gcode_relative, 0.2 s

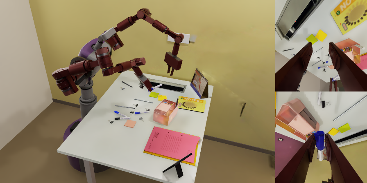R 457 46 218, 35 33 -88, -72 70 -3, 18. L 560 285 257, -13 -3 -99, 79 -60 -8, 33. Camera 918 -1470 1279, -29 77 -56, 94 35 0

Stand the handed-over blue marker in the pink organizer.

T1 G91 G1 X0.0 Y0.0 Z0.0 A0.0 B0.0 C0.0 S0.0
T2 G91 G1 X0.2 Y0.5 Z-1.6 A0.1 B0.1 C0.1 S32.7
